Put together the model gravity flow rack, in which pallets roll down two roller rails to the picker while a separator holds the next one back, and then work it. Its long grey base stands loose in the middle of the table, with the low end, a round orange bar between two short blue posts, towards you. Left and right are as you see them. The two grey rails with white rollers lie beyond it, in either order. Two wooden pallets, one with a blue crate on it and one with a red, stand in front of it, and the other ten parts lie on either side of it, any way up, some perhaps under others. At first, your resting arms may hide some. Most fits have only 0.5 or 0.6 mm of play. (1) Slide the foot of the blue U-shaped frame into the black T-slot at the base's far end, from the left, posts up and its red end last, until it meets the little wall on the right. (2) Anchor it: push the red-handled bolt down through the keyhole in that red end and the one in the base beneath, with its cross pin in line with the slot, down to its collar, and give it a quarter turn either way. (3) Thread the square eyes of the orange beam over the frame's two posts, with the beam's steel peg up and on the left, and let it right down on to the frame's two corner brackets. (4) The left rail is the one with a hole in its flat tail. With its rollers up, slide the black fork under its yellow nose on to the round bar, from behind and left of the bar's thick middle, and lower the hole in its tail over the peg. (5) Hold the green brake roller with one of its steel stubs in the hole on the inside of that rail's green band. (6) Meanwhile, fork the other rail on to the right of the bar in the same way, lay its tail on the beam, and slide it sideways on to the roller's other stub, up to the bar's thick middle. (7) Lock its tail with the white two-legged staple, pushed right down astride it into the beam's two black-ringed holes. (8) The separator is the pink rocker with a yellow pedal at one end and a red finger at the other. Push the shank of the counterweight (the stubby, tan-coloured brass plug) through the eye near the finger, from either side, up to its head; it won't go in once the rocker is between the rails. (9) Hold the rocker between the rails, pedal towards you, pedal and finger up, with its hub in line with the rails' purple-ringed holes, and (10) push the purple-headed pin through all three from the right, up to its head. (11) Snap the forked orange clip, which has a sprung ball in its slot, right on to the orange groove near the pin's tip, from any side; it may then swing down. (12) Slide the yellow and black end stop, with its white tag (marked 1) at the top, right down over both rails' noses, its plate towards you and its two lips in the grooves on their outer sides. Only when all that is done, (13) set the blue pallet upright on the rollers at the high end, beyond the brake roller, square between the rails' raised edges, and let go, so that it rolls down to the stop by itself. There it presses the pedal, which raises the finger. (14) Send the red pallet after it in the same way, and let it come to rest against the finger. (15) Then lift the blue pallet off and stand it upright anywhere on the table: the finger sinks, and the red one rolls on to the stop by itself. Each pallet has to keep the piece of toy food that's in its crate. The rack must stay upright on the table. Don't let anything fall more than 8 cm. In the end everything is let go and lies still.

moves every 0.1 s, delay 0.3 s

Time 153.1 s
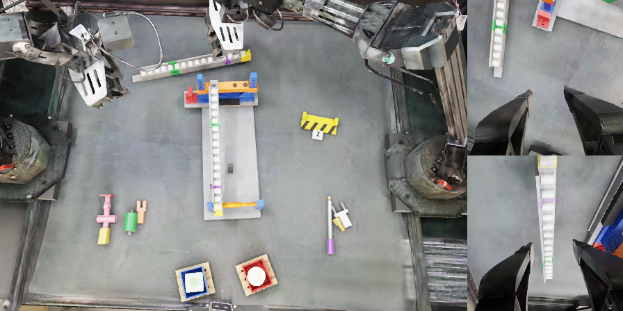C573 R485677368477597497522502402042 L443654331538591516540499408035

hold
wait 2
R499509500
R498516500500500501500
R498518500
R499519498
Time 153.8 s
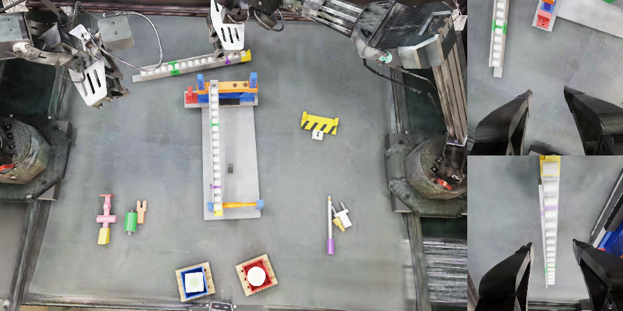C573 R486679369479598497521501402042 L443654331538591516540499408035

R500517498
R500516497
R501512497
R500511496
R500511496
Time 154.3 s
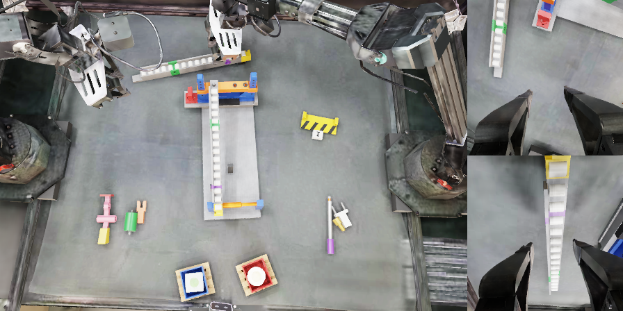C573 R485684370477597498520502402042 L443654331538591516540499408035

R500513495
R500514496
R501511495
R501507495
R501505495
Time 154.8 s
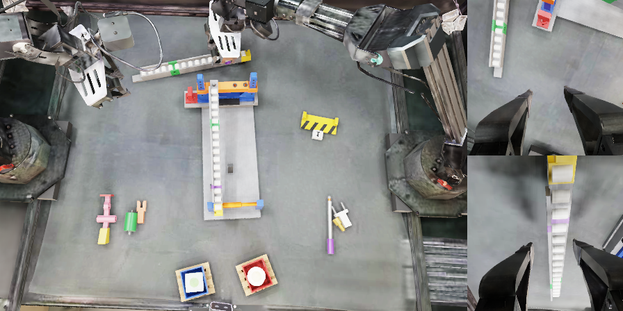C573 R484688370477597498520502402042 L443654331538591516540499408035

R501504495
R501504495
R500503495
R500503496
R500502497
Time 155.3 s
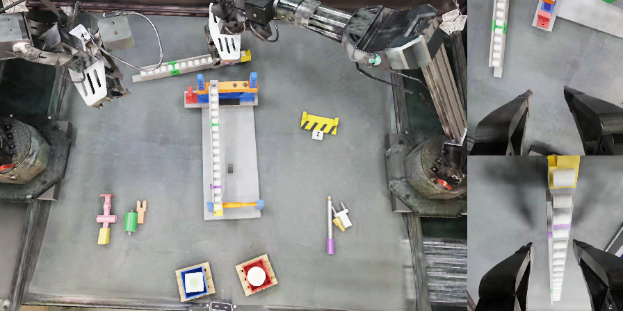C573 R484689370477597498520502402042 L443654331538591516540499408035

hold
hold
hold
hold
hold
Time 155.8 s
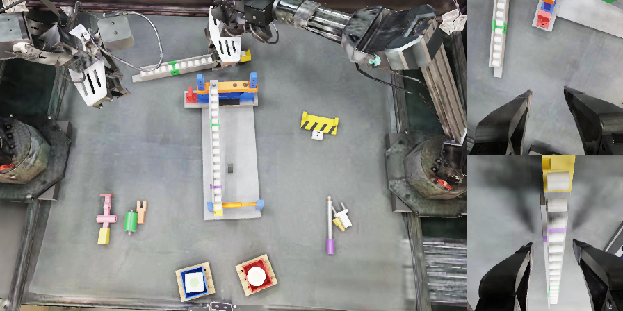C573 R485690369478597497520502402042 L443654331538591516540499408035

hold
R500499500500501500460
R499500499500500500460
R499499500500500500472
R499499500500500500481
R499499500500500501481
R499500501501500500481
hold
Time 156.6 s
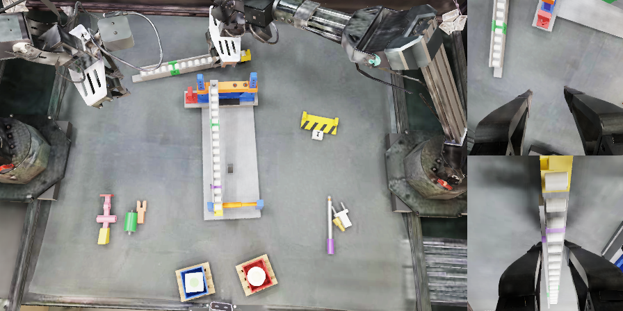C573 R485690369478597497520502402021 L443654331538591516540499408035

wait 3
R500490500
R500482499
R500474500
R499468501
R496469502501501503490
R495475503501501504490
R496479504501501504490
R496481503501501504490
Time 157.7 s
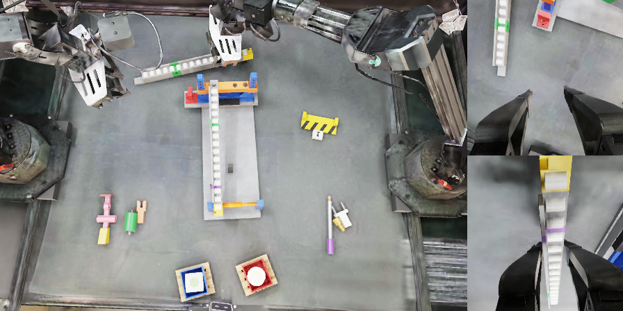C573 R486688368482598496522500402021 L443654331538591516540499408035

R496481505501501504490
R496481505501501504490
R497485504501501503490
R499492503
R500496502
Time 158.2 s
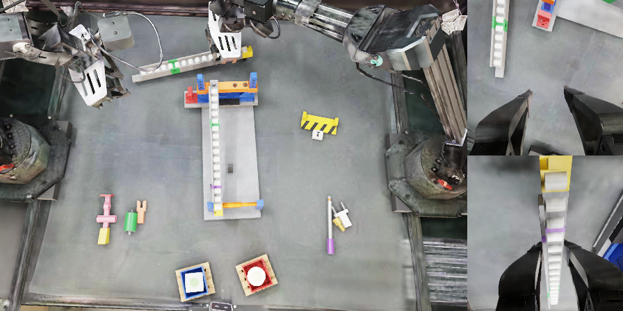C573 R485686368481598496522500402021 L443654331538591516540499408035

R500499502
R500499502
R501500502
hold
hold
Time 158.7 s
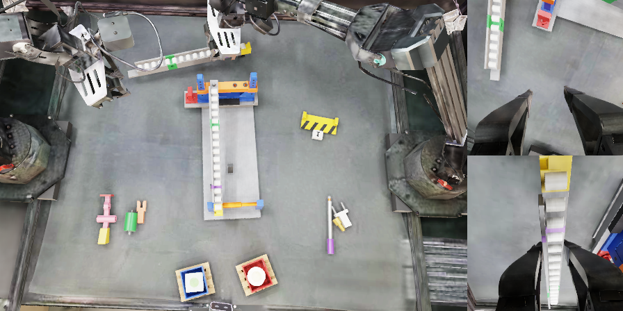C573 R484682368478598497521501402021 L443654331538591516540499408035

hold
hold
hold
hold
L500504492498496502512
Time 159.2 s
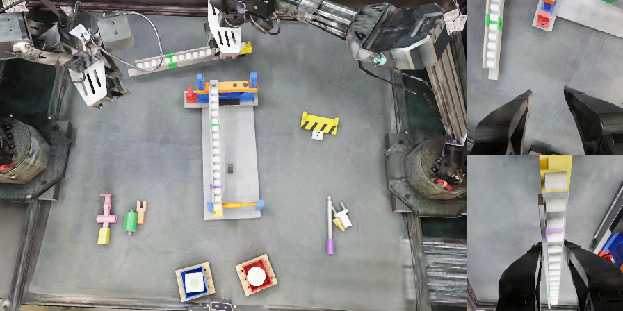C573 R484682369478598497521501402021 L443654331538591516540499408035

L500508482496491503512
L500513471495487505507
L499518464494485507500
L497515475496491506500
L497515476496491506500
L496517472494485507500
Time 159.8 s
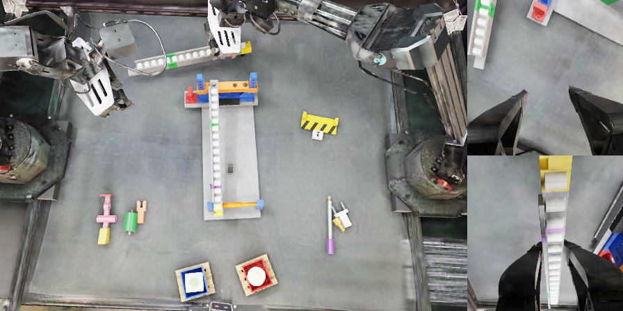C573 R484682369478597497521501402021 L444656324534593516553495415047

L496514477496490506500
L497513475496491506500
L498515472494486506500
L499511477496490504500
L500510475496490504500
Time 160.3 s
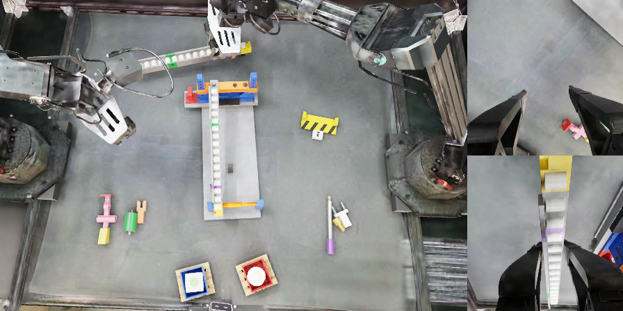C573 R484682369478597497521501402021 L443661313525596513567493426047

L500513470494485505500
L500510477496490504500
L501510475495490504500
L501512470494485505500
L501509476495489504500
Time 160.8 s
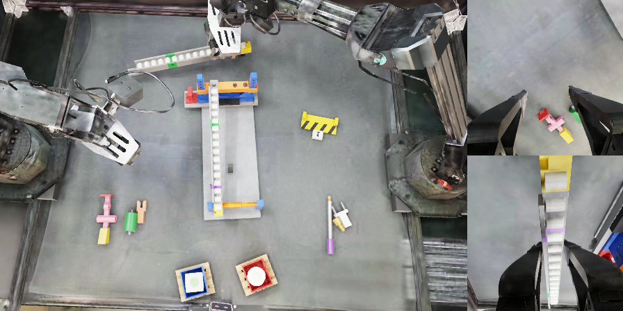C573 R484682369478597497521501402021 L442668300514599509582493444047

L501509474495489504500
L501512469494485505500
L501509476496490503500
L501510473495490504500
L501511472494486504500
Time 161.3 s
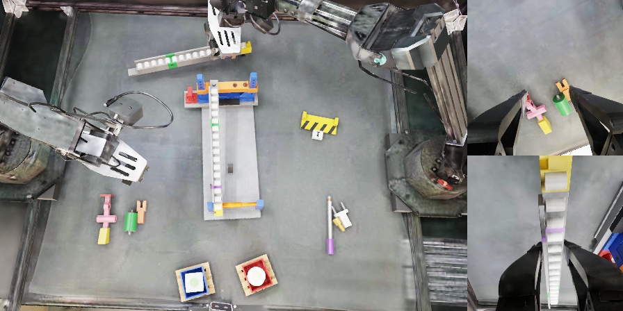C573 R484682369478597497521501402021 L442673289506600503592495462047

L501509476495489503500
L500508478496491503500
L501507480496491503500
L500507481496492503500
L500505484497493502500
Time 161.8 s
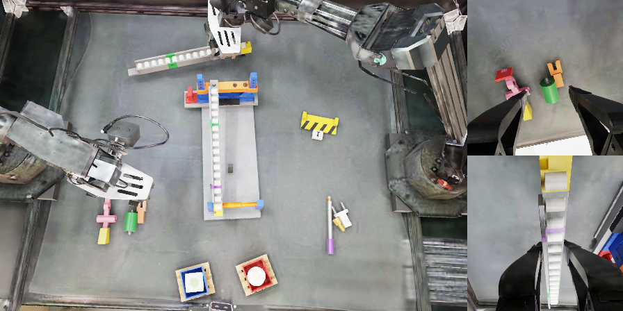C573 R484682369478597497521501402021 L442678278501600496598498480047

L500503489498495502500
L500502491499496501500
L500502492498496501500
L501503491498496501500
L501503491498496501500
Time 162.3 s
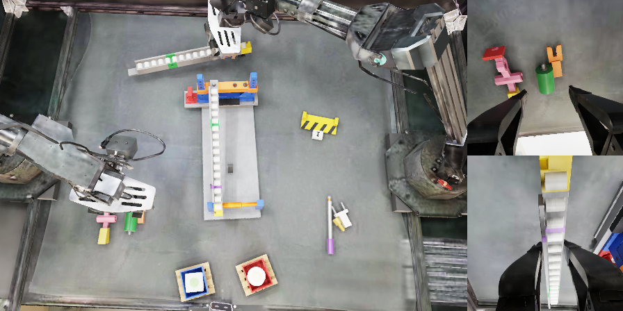C573 R484682369478597497521501402021 L442680271498600491600501491047

L500502491499496501500
L499502492499497501500
L500501495
L501500498
hold
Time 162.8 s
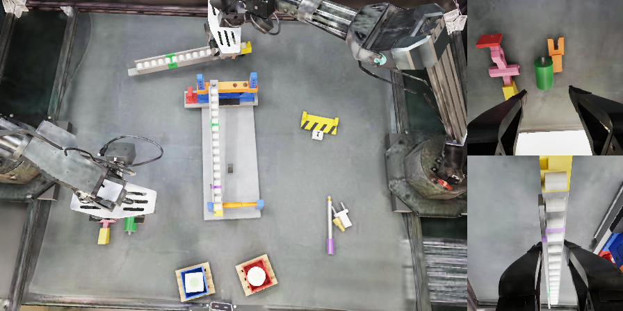C573 R484682369478597497521501402021 L442682268497599489600503497047

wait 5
L498509499
L497516498500499501500
L495518498
L493518499
L493516500
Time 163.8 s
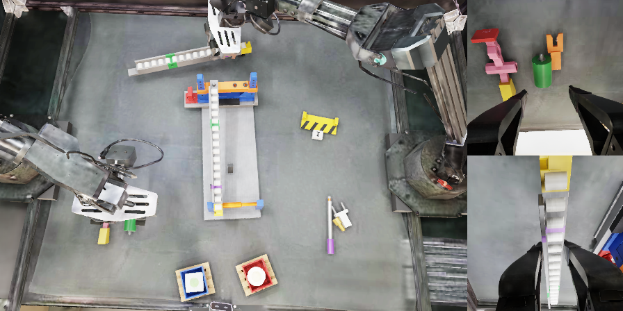C573 R484682369478597497521501402021 L443683266497599488600502498047

L493515501
L494511501
L494510501
L494510501
L494511501
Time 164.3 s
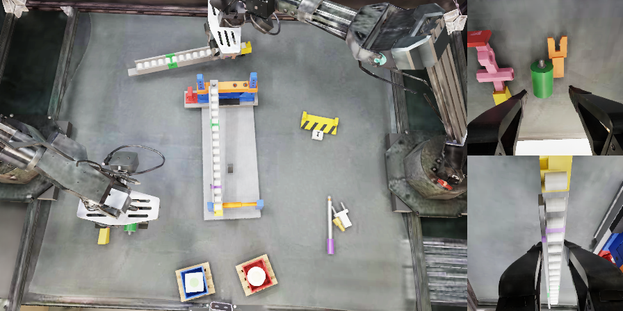C573 R484682369478597497521501402021 L443689265497599488600502499047

L494512502
L494509502
L493506502
L493504502
L494504502
